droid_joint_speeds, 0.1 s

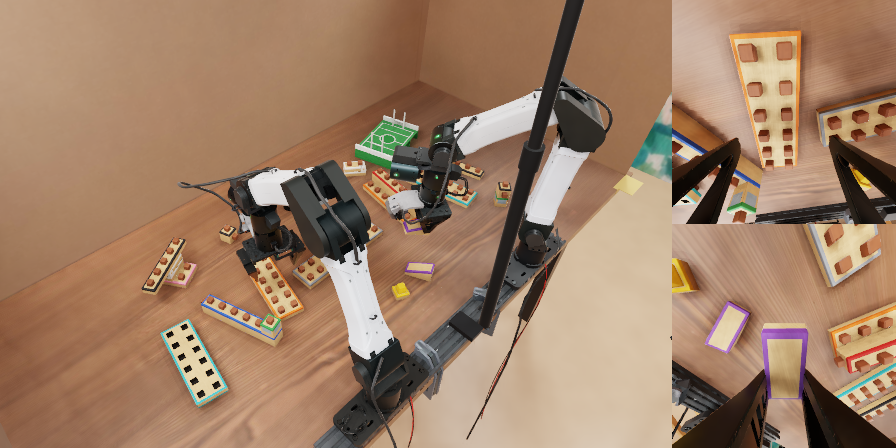R joints 34 87 53 -55 5 -25, 213 -120 90, 7 -5 -100, 85 -52 9, 31. L joints -5 116 83 -58 1 9, 370 217 62, -2 -2 -100, -22 -97 3, 91. Camera -251 601 912, 52 -48 -70, -68 -73 0

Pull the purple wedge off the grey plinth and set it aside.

[0.12, -0.20, -0.37, 0.06, 0.18, -1.06, 0.81, -0.01, 0.02, 0.03, -0.02, 0.01, 0.01, 0.04]
